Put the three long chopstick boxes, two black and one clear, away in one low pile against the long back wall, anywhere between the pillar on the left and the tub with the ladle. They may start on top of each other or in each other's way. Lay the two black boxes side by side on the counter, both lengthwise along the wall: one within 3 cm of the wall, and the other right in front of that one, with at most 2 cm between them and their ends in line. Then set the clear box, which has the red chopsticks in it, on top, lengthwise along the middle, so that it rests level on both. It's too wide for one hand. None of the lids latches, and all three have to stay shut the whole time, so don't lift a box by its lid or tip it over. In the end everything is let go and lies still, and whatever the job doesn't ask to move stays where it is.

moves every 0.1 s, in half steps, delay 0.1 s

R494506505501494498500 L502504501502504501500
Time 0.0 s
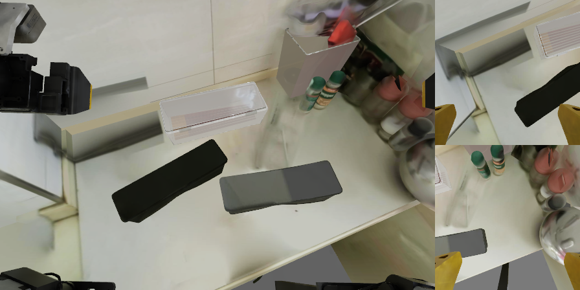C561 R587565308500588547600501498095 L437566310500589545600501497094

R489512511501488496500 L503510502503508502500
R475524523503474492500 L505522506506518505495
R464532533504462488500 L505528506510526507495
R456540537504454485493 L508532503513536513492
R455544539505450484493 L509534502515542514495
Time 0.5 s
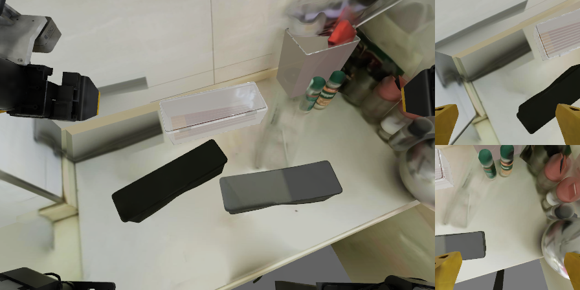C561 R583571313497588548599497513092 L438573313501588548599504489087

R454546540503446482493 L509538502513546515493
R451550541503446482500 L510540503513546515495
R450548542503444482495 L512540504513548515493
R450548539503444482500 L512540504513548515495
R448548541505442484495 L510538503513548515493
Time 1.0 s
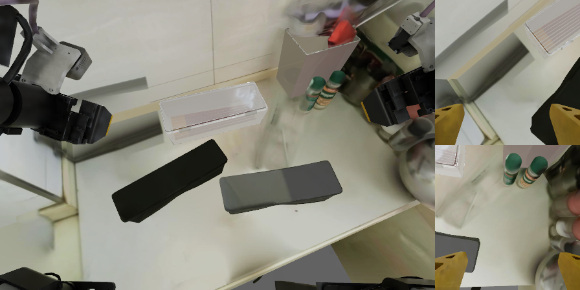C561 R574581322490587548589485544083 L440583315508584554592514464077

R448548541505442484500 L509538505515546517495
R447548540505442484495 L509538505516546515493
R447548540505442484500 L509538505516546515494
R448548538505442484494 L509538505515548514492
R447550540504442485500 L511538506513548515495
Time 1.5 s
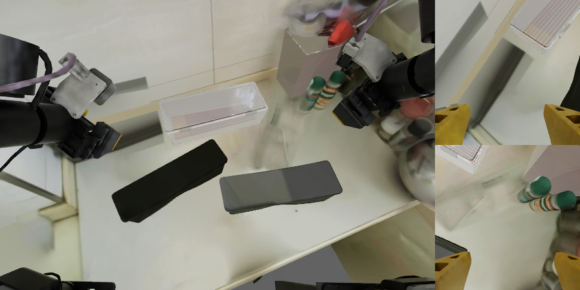C561 R565590330484587546569476568076 L442592317515580558580525445066

R445550539504442485495 L512538507516548515493
R444548540505442484500 L512540507516548515495
R446544541507440485495 L512542504516548515493
R446540544508440486500 L514540505515548514495
R445532551511440486494 L512542507513548515493
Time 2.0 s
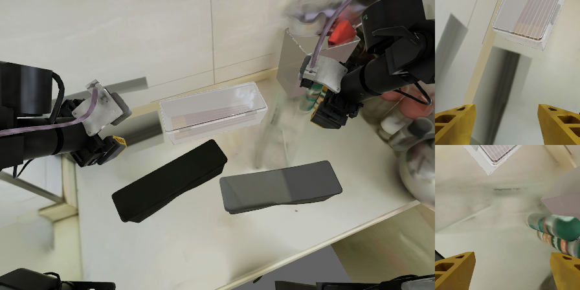C561 R556605338478590537536472589067 L444602320525576560558538428054

R442522556514440488500 L511546511513548515495
R439518559517440488495 L510548513512548514493
R442520559514440488500 L510548513512548514495
R443522557514442488495 L509554522511538506500
R446522554513444490500 L510564530508530499500
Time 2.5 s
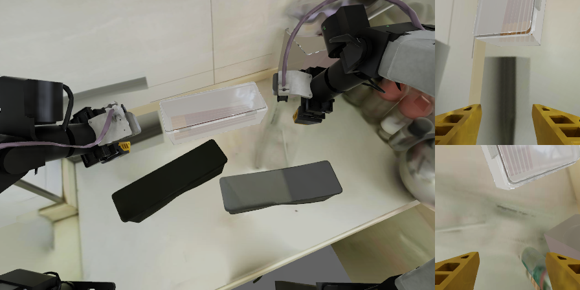C561 R547614346475591532504468595060 L445611324533573559537548420046

R458510541512458494500 L505552519502520497500
R461510541511468499500 L503550520499516494500
R463510545510476503500 L502540530503512492500
R463512545509480505500 L501542528503510492500
R465516539506484505500 L501536518500510493500
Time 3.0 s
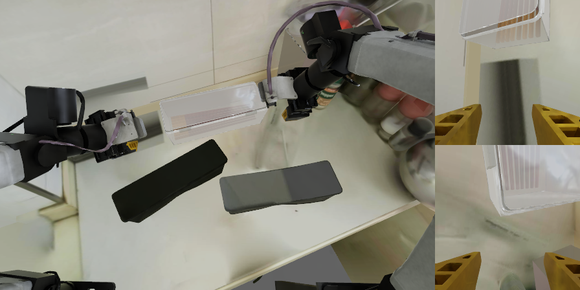C561 R541623353473592528482467593058 L445623332540571558531550419046

R468510536507488508500 L500524513502510494500
R470506535507490508500 L499518512502508494500
R473502532507492508500 L500512510502508494500
R474500531507494508500 L501510508501506496500
R475496526507494508500 L503506510502506497500
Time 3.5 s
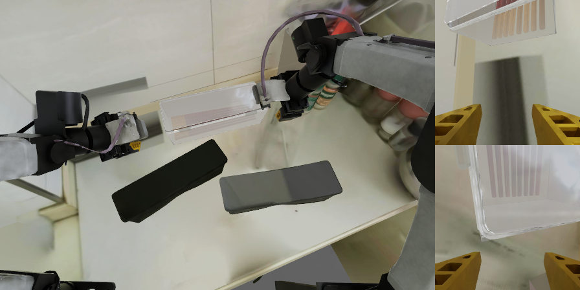C561 R539627356471592526479467592058 L445627334543570557530548418046

R475496526507494508500 L501502511505506496500
R475496526507494508500 L500502513505504496500
R475498526507494508500 L499502514505504496500
R476494525505494506500 L500502510
R479490521505494506500 L500498507
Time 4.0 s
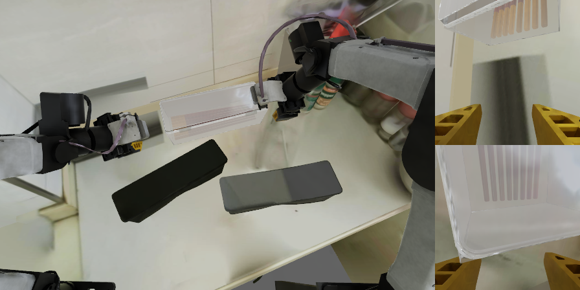C561 R538630358469591526479466592058 L445630335544569557530548418046

R481486518506496505500 L500494507
R482486514506496505500 L500494507
R482486514506496505500 L500494507
R482486514506496505500 L500494507
R485486513505496504500 L498494506
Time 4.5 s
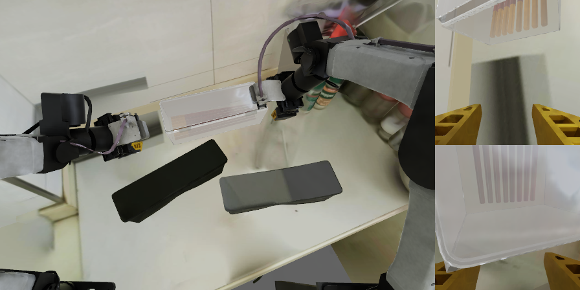C561 R537630359469591527479466592058 L445630336545569557530549418046

R485486513504496505500 L499494504
R485486513505496504500 L501494506
R485486513505496504500 L501494506
R485486513505496504500 L501494506
R485486513505496504500 L501494506
R485486513505496504500 L501494506
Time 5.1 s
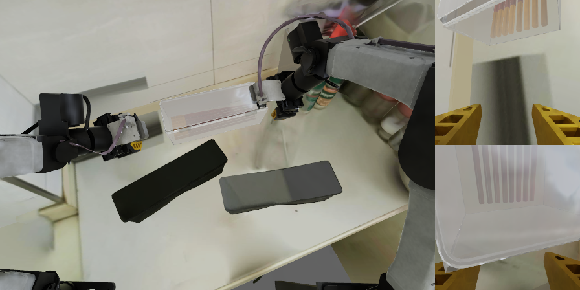C561 R537630360468591527479465591058 L445630336545569557529549418046

R487490510504496505500 L501494506
R492496504 L499496504
R494500501 L499496504
L499496504
L500496503
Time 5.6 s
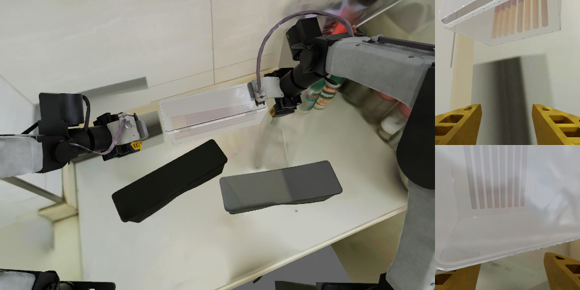C561 R535629360466590528478464591058 L445629336546568557529549418046

L500496503
R483500499497494513500 L500492507
R466498499493488525500 L499488512
R446496491492484537500 L500488513
R435496483490480543500 L503490510
R430496479490480543500 L506496505
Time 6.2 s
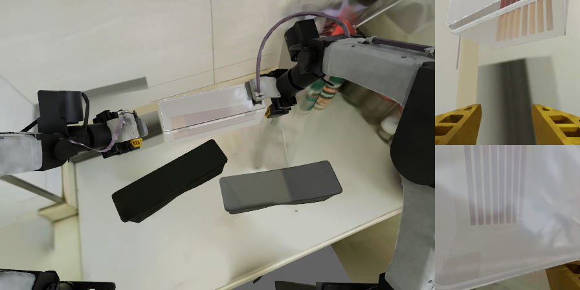C561 R529629360453585522477464590058 L445628337546567558529550419046

R429496478490482540500 L512498504
R433494479492484537500 L518498506
R433490479493486532500 L520498507
R432486470491486528500 L538490504499506494500
R432484463488484526500 L556480500500512490500
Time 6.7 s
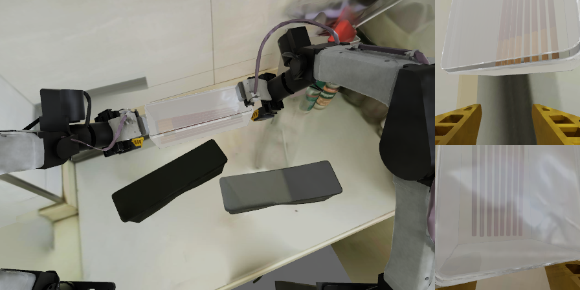C561 R518629357435575514476462589058 L447628338547567557528550418046

R434478462491484525500 L561472499503516487500
R434470462492482527500 L562464497505520484500
R446444456493486525500 L571438499508526483500
R456416449495490526500 L578414500508530483500
R482408438496498525500 L598404504511538483500
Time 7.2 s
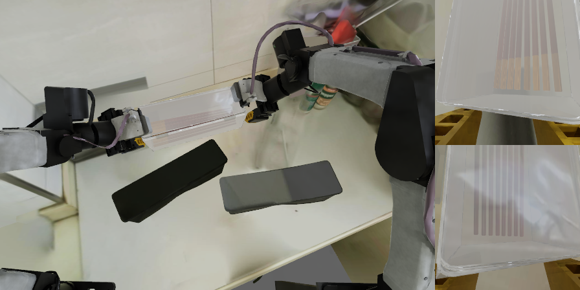C561 R516629356433573512477464590058 L448627338547569554529546416046

R505398431498504526500 L619398506513546483500
R503400440503502525500 L619404503516548482500
R509418439502502524500 L626422501515548481500
R516440434500504523500 L632444495511550483500
R524454433499506522500 L640458492506552482500
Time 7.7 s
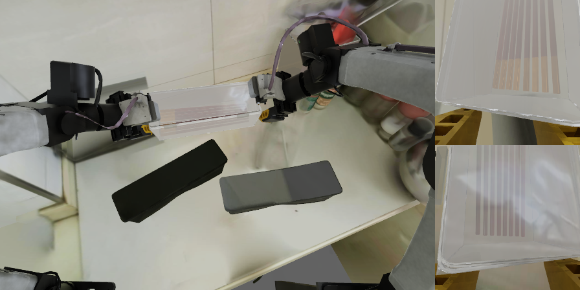C561 R526621351433572521489463592058 L457619342553568551519549415046

R527454432500508520500 L645458488505552481500
R527450435501508521500 L647456486505554481500
R525450438503508520500 L645456482505552481500
R525452441504508521500 L647458479505552481500
R526456439504508521500 L651462474502554481500
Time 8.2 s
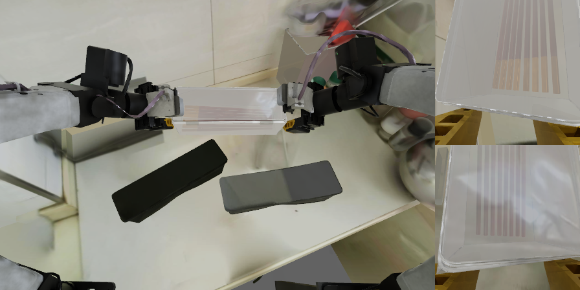C561 R544620342438572532506463593058 L474618347562567540503549413046

R522458441503508520500 L646462471501552483500
R524458445504508521500 L650464466501552483500
R527460448507506520500 L653462461502552481500
R516462457507502520500 L641464457502548481500
R516464457507502520500 L641466452499548482500
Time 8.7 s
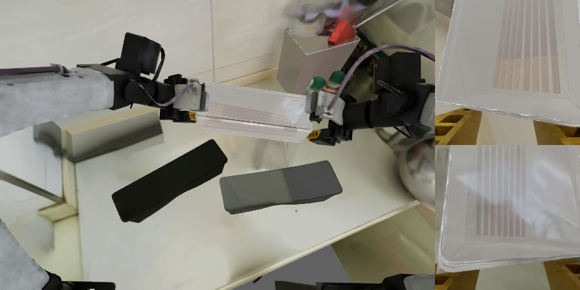C561 R557619335444572540519464591058 L489618350567567531491549414046

R518464453510504520500 L646468448496548482500
R503462460510500520500 L628470445496544482500
R492462468510496520500 L613472441496540482500
R496464469510498520500 L620472439495542484500
R510466460510502520500 L640474436495546484500
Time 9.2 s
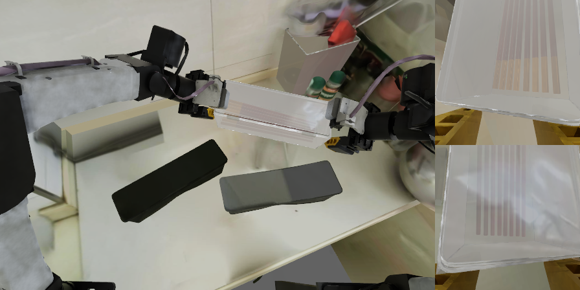C561 R567619331448572546528464589058 L500617352570567525482550415046

R498466466510498520500 L624474434495542484500
R492466471510496520500 L616474430495542484500
R476466479511492521500 L598474429492538484500
R481466475511494521500 L606476428493538482500
R482466474510496520500 L607476426492540484500
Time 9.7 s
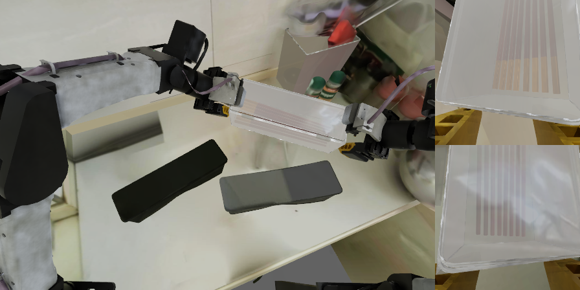C561 R576619327452572550535464586058 L511617353572566519476550417046

R485466473511496519500 L610476426494540485500
R483466477513494520500 L606476425494538485500
R477466480513494520500 L600476423494536485500
R473468482513492520500 L594478421492536484500
R471468482511492519500 L591478421492536484500
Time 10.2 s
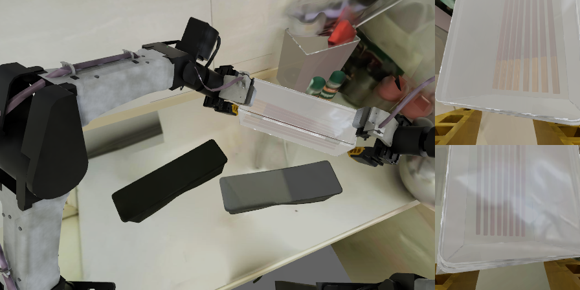C561 R581619324454572553539463584058 L517617354573566516472550418046

R471468482510492520500 L592478419492536484500
R472468484511492521500 L592478419491536485500
R469468484513492520500 L589478420492536484500
R464468488513490520500 L583478418492534484500
R460466490513490520500 L578478418492532484500
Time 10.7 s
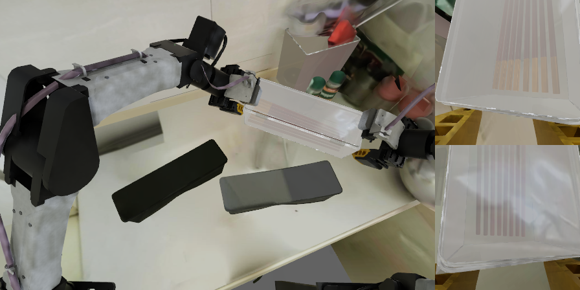C561 R583619323455572553541464583058 L520617354574566513470550419046

R459466491513488520500 L578476418494532485500
R459466491513488520500 L578476418494532485500
R459466491513488520500 L576476420494532485500
R459466491513488520500 L576476420492532484500
R459466491513488520500 L575476419492532484500
R460470492511488519500 L575478419491532485500
R460474492510488520500 L576478417491532485500
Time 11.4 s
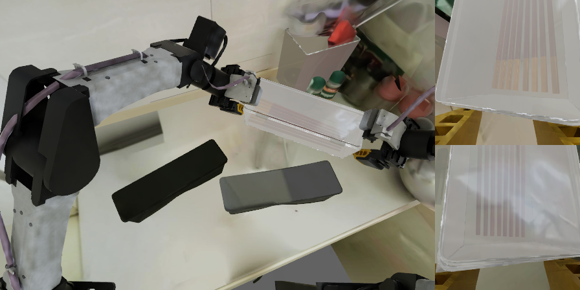C561 R583618323455571554541463583058 L520617354574566513469550419046

R460474492510488520500 L575478419492532484500
R460474492510490520500 L575478419494532485500
R460474492509490517500 L576478417492532484500
R460474492509488517500 L576478417492532484500
R461476495509488517500 L576478417492532484500
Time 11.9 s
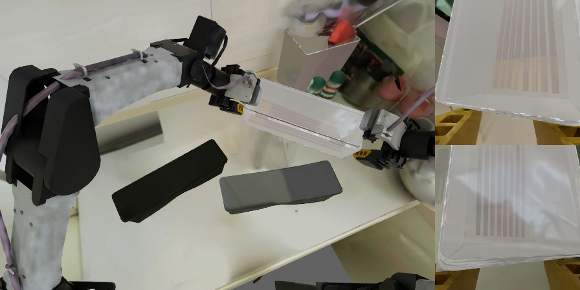C561 R583618323455571554541463583058 L520617354574566513469550419046

R461476495508488519500 L576478417492532484500
R461476495508488519500 L576478417492532484500
R461476495509488517500 L576478417492532484500
R461476495509488517500 L576478417492532484500
R461476495508488519500 L575478419492532484500
R461476495508488519500 L576478417492532484500
R500500500500500500500 L500500500500500500500
hold
L504500495
L510498490
R496498499 L518498483498506499500
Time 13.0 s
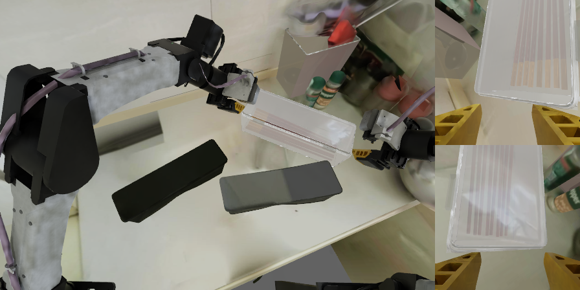C561 R583618323456571554541462583058 L518617356573567515470550419046

R497498500 L519498482497506498500
L519498482497506498500
L519496482497506498500
L519498482497506498500
L519496482497506498500
R509498495498502496500 L503496477497506498500
R521498489496504492500 L486496472497506498500
R529498485496506489500 L460494457497504498500
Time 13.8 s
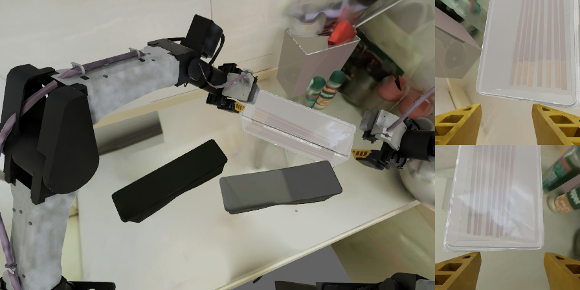C561 R582619321455572553541464584058 L518619354573567513469549419045

R539496489498508483500 L443476446498502499500
R538492494499508484500 L436442448500484500509
R535492497499506484500 L441422449499470502509
R532492502501506486500 L448426440494458508514
R530494503501506486500 L449440435489450511510
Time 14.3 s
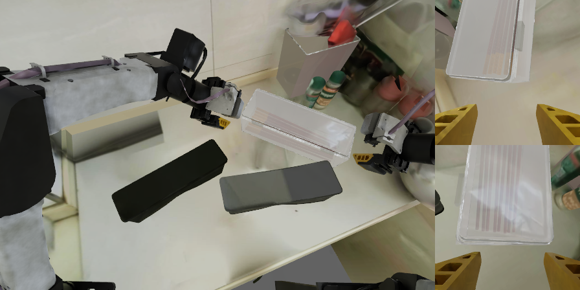C561 R583619320455573551540466585058 L506616343570570516475545414058

R530496500501508486500 L464462458490460510505
R530496500501508486500 L467466454490458510510
R529496502503508487500 L460470444487454513510
R529496502501506488500 L465474450489462511505
R527496501501506488500 L463462449491458511510
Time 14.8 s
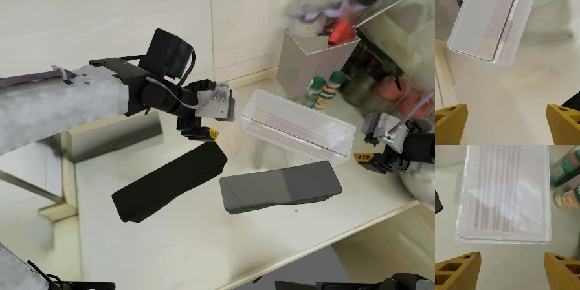C561 R583619320456574551540465585058 L498610333560576526494537407072

R527496501501506488500 L453468443487452513510
R527496501501508488500 L461478450489462511505
R527496501501508488500 L459474451493458510510
R527496501501508488500 L450482444490452513510
R527496501501508488500 L440490427486452515507
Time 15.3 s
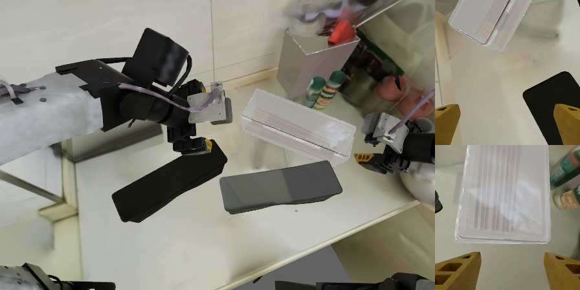C561 R583619320456574551540465585058 L491606323547582531512529405090

R527496501501506488500 L438488427491452511500
R524498501500506490500 L437492431494454511500
R517498501500504493500 L437502431494458511500
R513498503500502493500 L437510434494460511500
R512496501499502494500 L437516437494464511500
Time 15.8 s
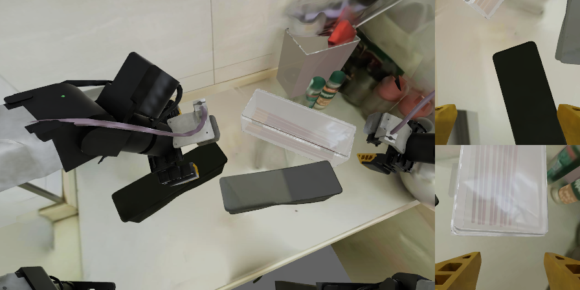C561 R585618320459575552541464584058 L481606309534587534532523408093

R512496501 L448512450495470509500
R510496503 L456510459500474507500
R509498502 L462508464500476507500
R510498500 L464510465500480507500
R510498500 L468506470501482506500
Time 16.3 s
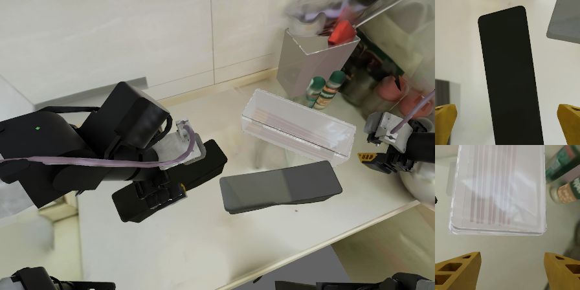C561 R586618320460575552541464584058 L475608300527590535543521412093

R510498500 L469506474501484506500
R509498502 L473506476501486506500
R509498502 L478504483502490507500
R507498500 L476504482502490507500
R506500499 L476504482502490507500
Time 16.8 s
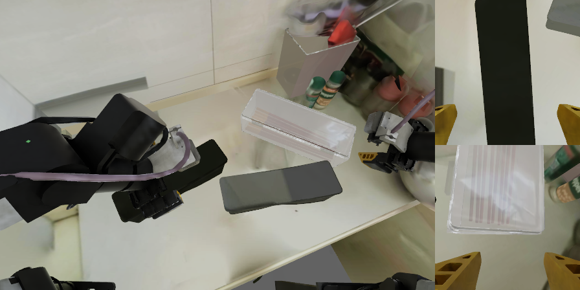C561 R586618320460575553541463584058 L473609298524591535548520414093

R506500499 L474504478502490507500
R506500499 L476504482502490507500
R506500499 L481504485504492505500
R506500499 L483502489504494505500
R506500499 L485502491504494505500
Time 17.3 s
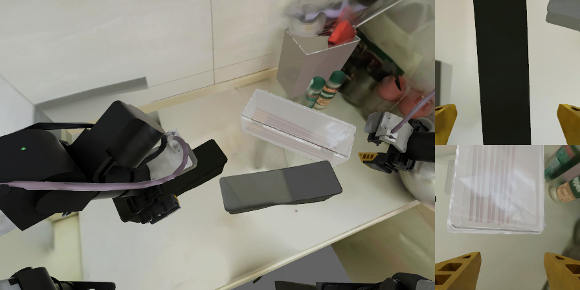C561 R586618320460575552541463584058 L471610296522591535550520416093

L483500492504496505500
L483500492504496505500
L483500492504496505500
L483500492504496505500
L485500493504496505500
L485500491504496505500
L483500492504496505500
L483500492504496505500
L486500492504496505500
L485500493504496505500
L484514495505496506500
L483528499508494509500
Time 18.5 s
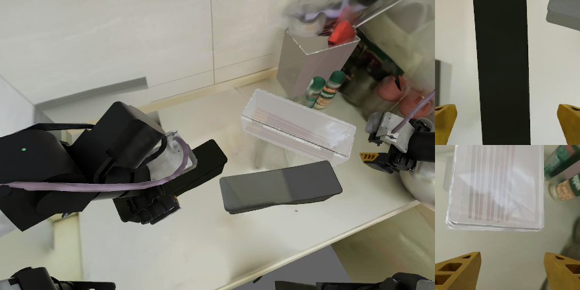C561 R587618320461576552541463584058 L471610296522591535550520416093

L484554508510494513500
L485572513512494517500
L483568509508494519500
L483570509505494516500
L491566521506494512500
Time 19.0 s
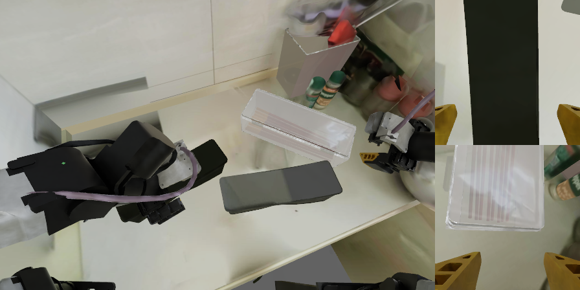C561 R587618320461576552541463584058 L471620298518590539550525417093

L491562518503496510500
L484556511500496513500
L482540507501498511500
L484530508503498510500
L480522503501498508500
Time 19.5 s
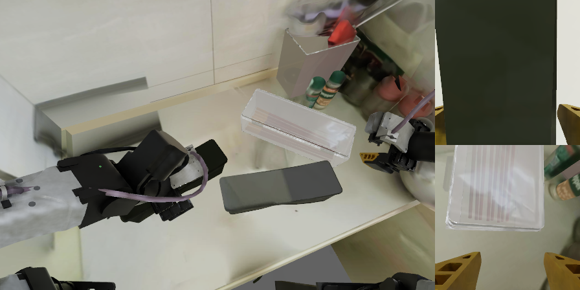C561 R587618320461576552541463584058 L474630302517590540550527418093

L480516500501496508500
L481512498501496508460
L481510498502496507460
L482510497502498507460
L481510498502498507460
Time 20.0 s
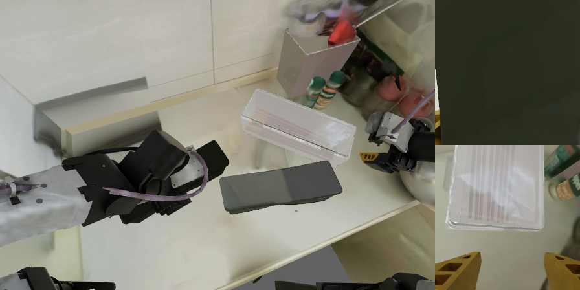C561 R587618320461576552541463584057 L473631302517590540550527418071

L481510498502498507460
L482510497501498508460
L481496498502498507490
L481482498502498507490
L473454515502500507490
L469426537504504505490
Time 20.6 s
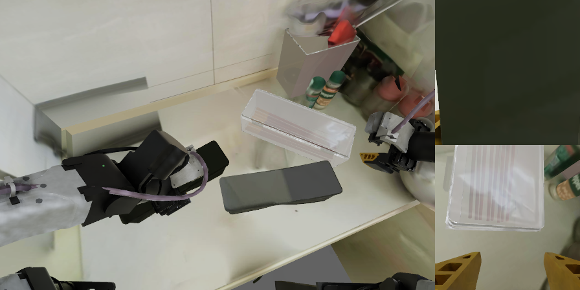C561 R587618320461576552541463584057 L472631302516591538550526418071

L467430566507510500490
L477436586513518493490
L477452583510522493490
L476468580506526495490
L478474581505528496490
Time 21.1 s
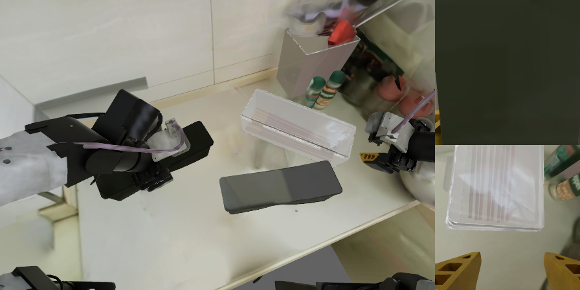C561 R587618320461576552541463584057 L463624314516592537548526416071

L480474578505528496490
L482472577506526495490
L483472568505526496490
L485476559505522496490
L493478545505520496490
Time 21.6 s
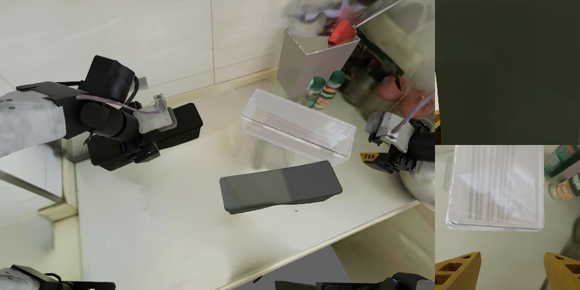C561 R587618320461576552541463584057 L456623331522591534538524411071

L496486535505516496490
L498494526504512498490
L497498523504508498490
L499494524506506499490
L501488528507504498490
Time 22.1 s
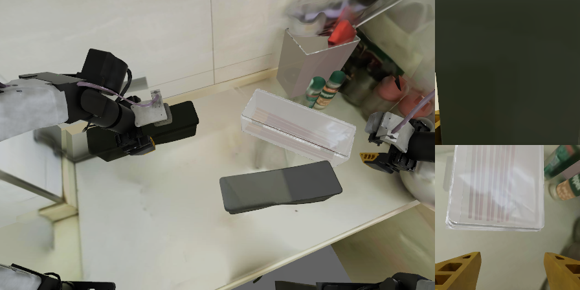C561 R587618320461576552541463584057 L454625334524592531532522408071

L502484527508504496490
L501486526508502496490
L500490523507502498490
L503492520507502498490
L504488518507502498490
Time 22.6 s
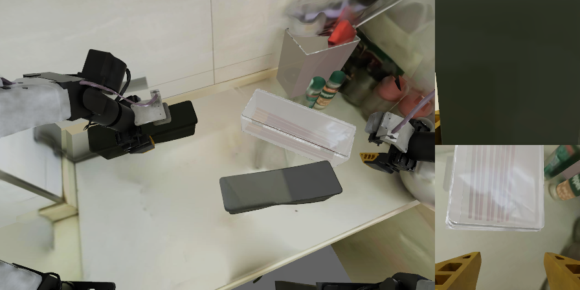C561 R587618320461576552541463584057 L453627336525592531531522408071

L505484516507500498490
L505482514507500498490
L505482514507500498490
L505482514507500498490
L503482512507500498490
